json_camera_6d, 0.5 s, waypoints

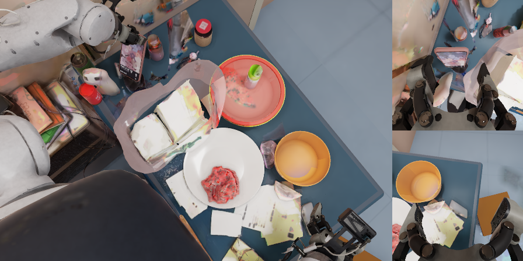R 353 226 790, 59 -43 69, 70 69 -17, 121. L -177 -263 870, 21 -17 96, 86 49 -10, 72. Camera 1032, 0 -22 -98
{"right": {"position": [0.353, 0.226, 0.790], "rotation": [0.402, -0.584, -0.705, 0.704, 0.690, -0.169], "gripper": 0.121}, "left": {"position": [-0.177, -0.263, 0.870], "rotation": [0.458, -0.854, -0.247, 0.864, 0.493, -0.103], "gripper": 0.072}}

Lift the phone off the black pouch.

{"right": {"position": [0.353, 0.226, 0.790], "rotation": [0.402, -0.584, -0.705, 0.704, 0.690, -0.169], "gripper": 0.121}, "left": {"position": [-0.193, -0.265, 0.870], "rotation": [0.440, -0.866, -0.239, 0.876, 0.472, -0.101], "gripper": 0.072}}
